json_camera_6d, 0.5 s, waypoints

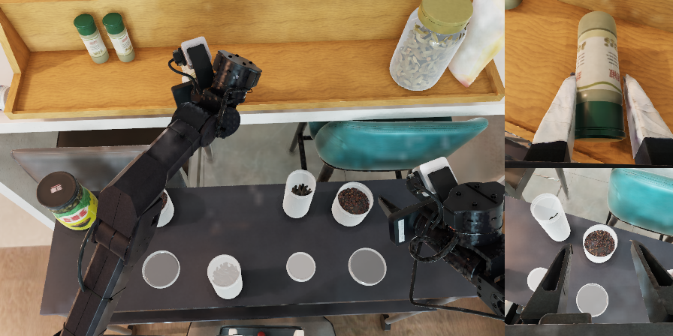R 238 45 691, -30 -41 86, 93 -34 16, 52. L -114 -182 832, -35 -56 75, 92 -35 17, 36. Camera 776, -1 -45 -89
{"right": {"position": [0.238, 0.045, 0.691], "rotation": [-0.221, -0.846, -0.485, 0.928, -0.336, 0.164], "gripper": 0.052}, "left": {"position": [-0.114, -0.182, 0.832], "rotation": [-0.172, -0.752, -0.637, 0.920, -0.354, 0.169], "gripper": 0.036}}

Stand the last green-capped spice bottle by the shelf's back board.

{"right": {"position": [0.237, 0.045, 0.691], "rotation": [-0.212, -0.848, -0.485, 0.929, -0.330, 0.171], "gripper": 0.052}, "left": {"position": [-0.110, -0.113, 0.752], "rotation": [-0.433, -0.727, -0.533, 0.837, -0.544, 0.063], "gripper": 0.000}}
